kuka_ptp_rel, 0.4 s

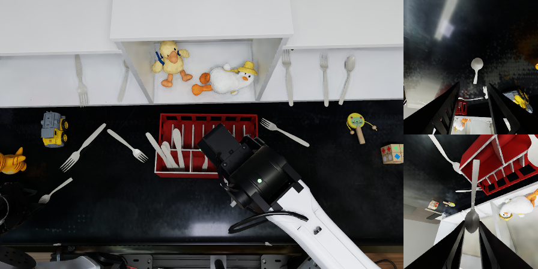R joints 42 88 88 -82 33 -100, 274 -129 243, 44 -34 -83, 64 77 3, 21. L joints 62 103 68 -62 19 -67, 180 471 56, 22 -26 -94, 76 65 0, 45. Camera 147 -3 848, 27 2 -96, 0 -100 -2

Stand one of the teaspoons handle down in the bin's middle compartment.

R: PTP_REL {A1 17.10, A2 9.17, A3 2.29, A4 6.30, A5 13.87, A6 -7.45}
R: GRIP(17.0)
L: GRIP(44.6)
